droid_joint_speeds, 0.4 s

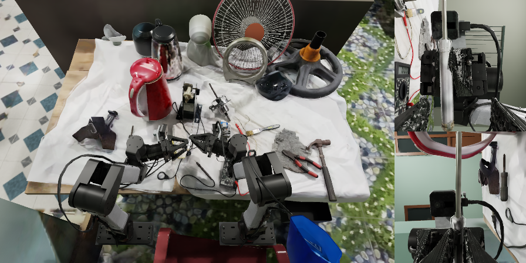R joints 12 101 27 73 -57 92, 327 -19 151, 37 93 -2, -5 0 -100, 10. L joints -13 95 25 68 61 -88, 291 8 163, 26 -97 -1, 0 -1 100, 53. Camera -101 -21 968, 49 -2 -87, 0 -100 2

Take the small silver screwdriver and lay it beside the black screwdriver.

[0.01, -0.01, 0.00, -0.03, -0.01, -0.02, 1.00, -0.06, 0.00, 0.02, -0.04, -0.06, 0.02, 0.42]
